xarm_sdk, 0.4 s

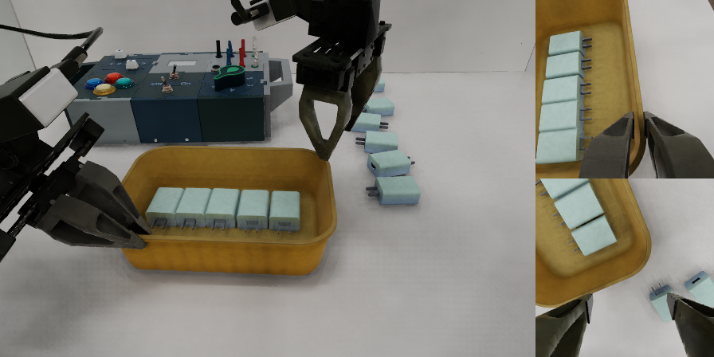R 251 -79 109, 1 1 -100, 88 -47 0, 67. L 143 124 59, -2 -72 -69, -98 16 -13, 7. Camera -101 -9 310, 80 2 -60, 1 -100 -2
right.set_servo_cartesian([250.9, -79.0, 109.1, 179.9, -0.6, 61.8])
right.set_gripper_position(833)
left.set_servo_cartesian([143.1, 124.3, 58.6, -169.5, -45.2, -106.5])
left.set_gripper_position(81)

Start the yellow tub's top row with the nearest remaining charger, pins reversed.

right.set_servo_cartesian([258.1, -117.6, 110.2, 179.9, -0.4, 41.9])
right.set_gripper_position(850)
left.set_servo_cartesian([142.9, 124.3, 58.6, -169.5, -45.2, -106.5])
left.set_gripper_position(0)
